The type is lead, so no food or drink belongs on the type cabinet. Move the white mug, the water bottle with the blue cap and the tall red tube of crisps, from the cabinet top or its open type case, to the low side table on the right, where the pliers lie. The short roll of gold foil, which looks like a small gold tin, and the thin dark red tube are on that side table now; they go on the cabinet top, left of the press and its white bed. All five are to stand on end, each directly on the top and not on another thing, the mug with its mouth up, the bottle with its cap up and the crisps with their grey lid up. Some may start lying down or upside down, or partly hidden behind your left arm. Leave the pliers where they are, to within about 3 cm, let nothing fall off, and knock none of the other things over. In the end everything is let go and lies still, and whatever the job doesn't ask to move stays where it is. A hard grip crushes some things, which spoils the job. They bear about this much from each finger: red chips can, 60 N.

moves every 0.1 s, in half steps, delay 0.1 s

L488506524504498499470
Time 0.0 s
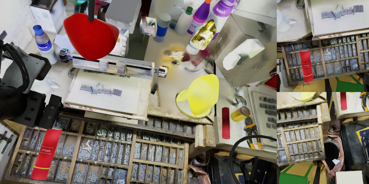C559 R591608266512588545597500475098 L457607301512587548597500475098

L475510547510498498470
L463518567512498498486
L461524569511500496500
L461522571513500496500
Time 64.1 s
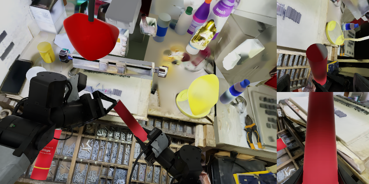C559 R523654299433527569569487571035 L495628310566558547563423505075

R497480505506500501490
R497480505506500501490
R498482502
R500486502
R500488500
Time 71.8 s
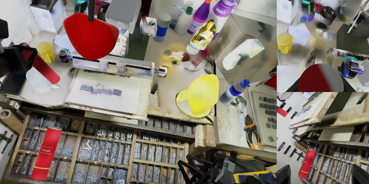C559 R560653278435523572564567537073 L435614346521547586594466496035

R506518485481500530500 L488496583515498518490
R502516486480500528500 L502500585513500516490
R502516486482500525500 L508502586513500516490
R498514488487498520500 L500512581509500519490
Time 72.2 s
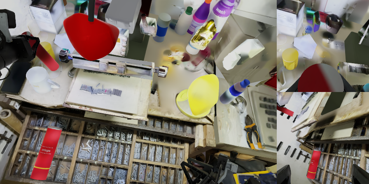C559 R562654277435522573558576530073 L433617360517543589596473494035

R496514490491498516500 L492522574508498521490
R494512491492496514500 L488528573506498523490
R494512491492496512500 L488540561502498526490
R494512491494496511500 L490548550499498529490
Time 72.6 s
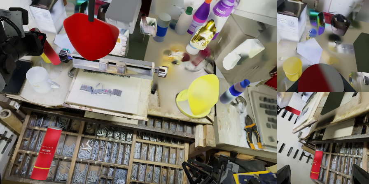C559 R562654276434521572556579527073 L432626371513544589598481495035

R494512491495496509500 L491550542497496529490
R494510491497498507500 L493524532502498522490
R495506493 L496518527503498520490
R495506495 L498512527505498517490
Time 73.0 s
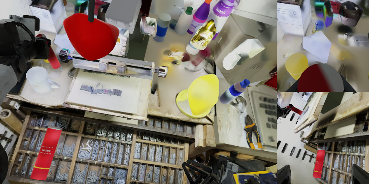C559 R562655276433520572553581526073 L431637376508549587600491496035

R495508495 L502522526502498514490
R495508495 L504528522500498512490
R495508495 L501522520500498510490
R497506494 L502506514501500508490
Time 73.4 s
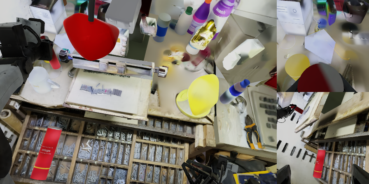C559 R562655276433520571552581527073 L431642379504550586600497497035

R498504498 L502504512503500506490
R498502498 L502500512505500505490
L502506512505502505490
L504516510
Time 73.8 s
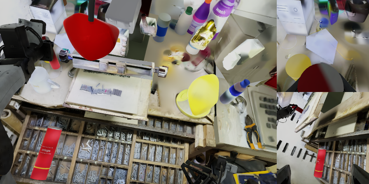C559 R561656275433520571552581526073 L431643380503550587600498498035

L505522505
L507524503
L506520501
L506520499
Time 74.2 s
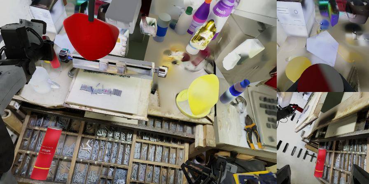C559 R561656275433520571552582526073 L430644381502548588600499498035

L506518499
L508518499
L508516499
L506516499
L506514497
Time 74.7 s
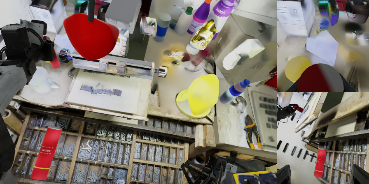C559 R561656275433520571552582526073 L431645381503548588600500497035

L504510499
hold
hold
hold
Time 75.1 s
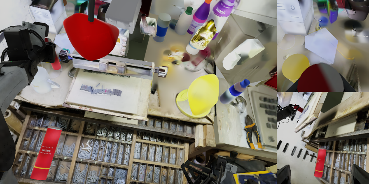C559 R561656275433520571552582526073 L431647381503549587600500497035

hold
L500506498
L501514496500498498490
L501520494
L501520494
L501516494
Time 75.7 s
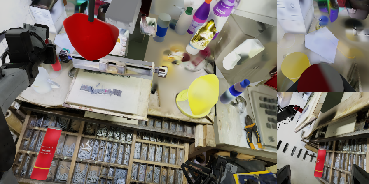C559 R561656275433520571552582526073 L431648381502549587600500497035

L501514496
L501510496
L500504498
hold
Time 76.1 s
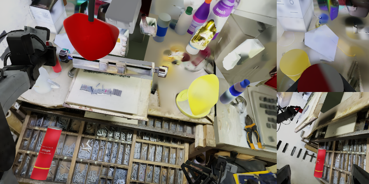C559 R561656275433520571552582526073 L431650380502549587600501497035

hold
L500500500500500498526
L500502500500500498526
L500502500500500498515
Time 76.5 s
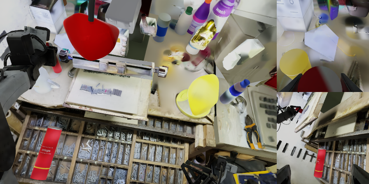C559 R561656275433520571552582526073 L431650380502549587600501497052

hold
hold
hold
L498490476
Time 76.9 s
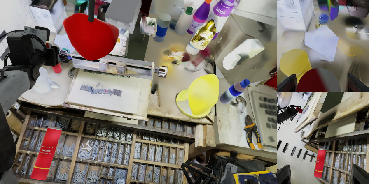C559 R561656275433520571552582526073 L431650380502549587600500497060

L498476452
L494458430
L491418424509500503500
L474418421509502505500
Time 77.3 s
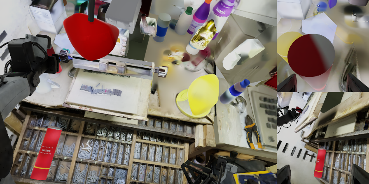C559 R561656275433520571552582526073 L432654372503554584600499497060

L462444419503504506500
L464472431499504504500
L470490430497508505539
L475494425495510505539
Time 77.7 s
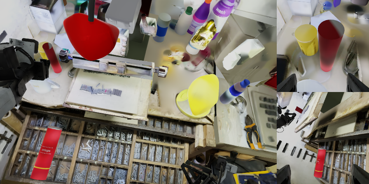C559 R561656275433520571552582526073 L427649360501555584600499499070

L472494418495510505517
L480482444501508506500
L489492447499510504500
L492508441497512505500
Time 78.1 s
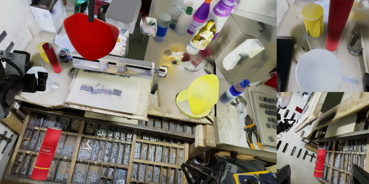C559 R561656275433520571552582526073 L422653349502560580600499498098

L488520427492512503500
L489504447497510505500
L496506450499510504500
L497514446496510503500
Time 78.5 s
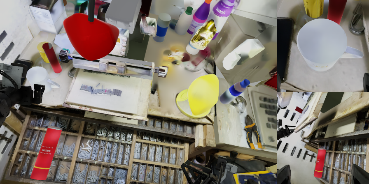C559 R561656275433520571552582526073 L420659340505565576600498495098

L495528434494510501500
L494514454496510503500
L498516454498510502500
L500520451496512503500
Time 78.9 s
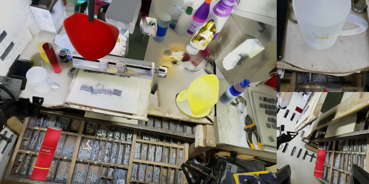C559 R561656275433520571552582526073 L420667330507570571600497493098

L498534440494510501500
L499516458498510502500
L501520457498510502500
L500524453496510503500
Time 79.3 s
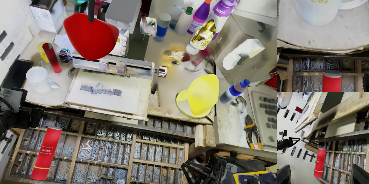C559 R561656275433520571552582526073 L419675322509575566600495491098

L498538441494510501500
L499522460498510502500
L501526459498510502500
L502536455496512501500
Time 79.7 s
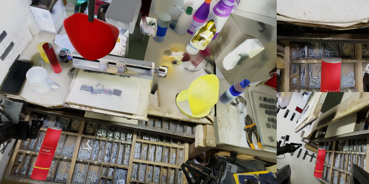C559 R561656275433520571552582526073 L419681313511578562599495490098

L502550441492510499500
L503538457494510499500
L505540457494510499500
L502544455494510499500
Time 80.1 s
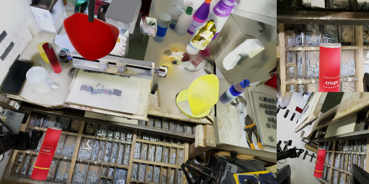C559 R561656275433520571552582526073 L419689305512582557599493488098

L504558442489510498500
L505542457493508497500
L505540459496510499500
L503546457496508499500
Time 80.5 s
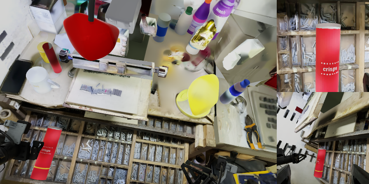C559 R561656275433520571552582526073 L420698297515585551599491487098

L507560446491510497500
L509544460493508497500
L509540470496508499500
L505540479498508500500
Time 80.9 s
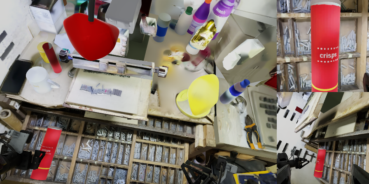C559 R561656275433520571552582526073 L421706290517587546598489485098

L508544474496506499500
L508540474496504499500
L503524483
L503518493
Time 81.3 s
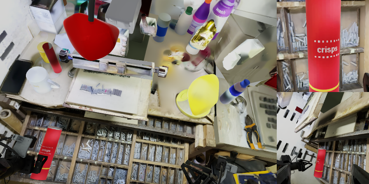C559 R561656275433520571552582526073 L422713286518588544598488484098

L500516502
L503518504
L505516505
L504512510
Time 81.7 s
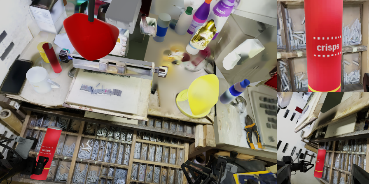C559 R561656275433520571552582526073 L422717286518588543598488484098

L504512511
L502512512
L500508512
L496502511
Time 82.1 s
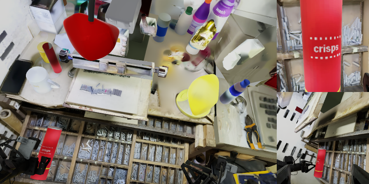C559 R561656275433520571552582526073 L423719286519589543598488483098

L494496513
L492496514
L492496514
L492496514
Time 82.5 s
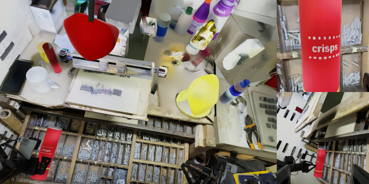C559 R561656275433520571552582526073 L423720286519589542598487484098

L494496511
L497498507
L499498504
hold
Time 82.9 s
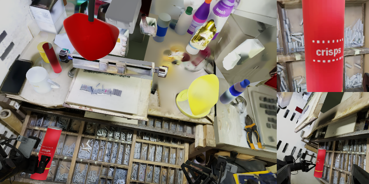C559 R561656275433520571552582526073 L422719288518588543598488483098

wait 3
L511524514
L519548529500502498500
L520544521
L519550517495496495500
L513558526496494499500
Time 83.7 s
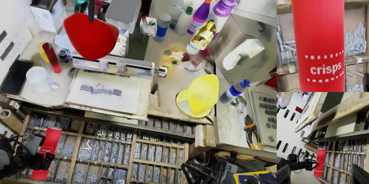C559 R561656275433520571552582526073 L425725292520588544597488480098

L511548518496496499500
L509530503494494499500
L498516500496494501500
L496514501
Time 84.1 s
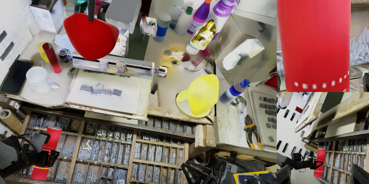C559 R561656275433520571552582526073 L427732295521588543597487481098

L497512496
L497508494
L497506494
L497506494498498502494
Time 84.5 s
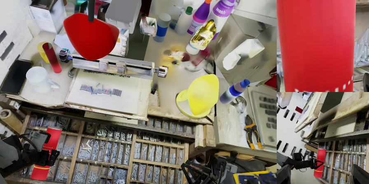C559 R561656275433520571552582526073 L427733296521588543597486482098

L497506494498498502494
L499506494496498503487
L499504494498498500487
L500502498498500500487
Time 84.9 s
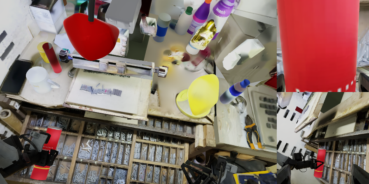C559 R561656275433520571552582526073 L427733296519588543598487482084

L502500498500500500487
L500500498500500500487
L502500498500500500487
L502500498500500500487
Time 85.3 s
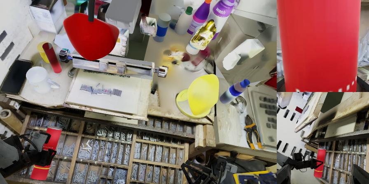C559 R561656275433520571552582526073 L427733296519588543598487483065

L502500498500500500487
L502500498500500500494
L502500498500500500494
R495502505500500500525 L504476489498500500494
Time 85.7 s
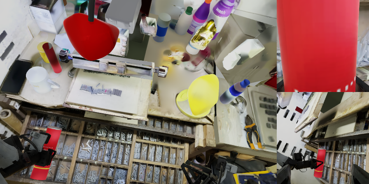C559 R561656275433520571552582526073 L427733296519588543598487483064

R492502512500500500525 L505452479498498500504
R486508515494500503512 L525434480502502498500
R480516516489500508500 L541430489505508495500
R480522516487502508500 L554436495507512493500
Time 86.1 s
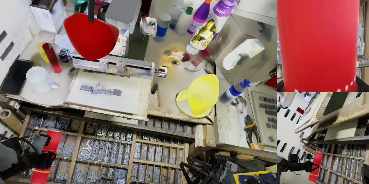C559 R561654277433518572555578531097 L430728291520589540597486483064

R478524516484502511500 L571442498508514486500
R479524518484504511500 L579446501509516484500
R479524522485504509500 L584450502509516480500
R486524515483504509500 L560460506508510485500
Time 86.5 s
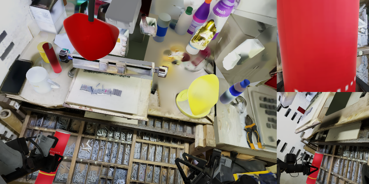C559 R557655281432518571554577532097 L441721288528588538595482474064

R485526517483506509500 L560460506507510483500
R483522521489506506500 L569458502507512481500
R478524524487504508500 L584452504508516478500
R485526517485506509500 L566462505507510481500
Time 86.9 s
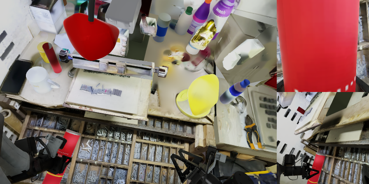C559 R554655284432518571554578532097 L451717287536586537591476467064

R487524516485506509500 L565460503507510481500
R487522518487506506500 L571458502507512479500
R483524521487504506500 L584450504508516476500
R491520518490504504500 L564460505507510479500
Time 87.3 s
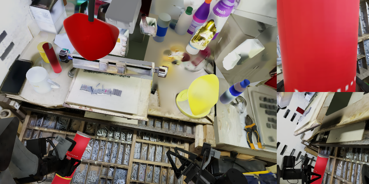C559 R551657286432518571552580530097 L463713285546583533586469460064

R498516514490504504500 L565458503507512479500
R502510512494504503500 L573456500506514477500
R502508512494504503500 L587448497506518475500
R502508510494504503500 L565456499505512479500
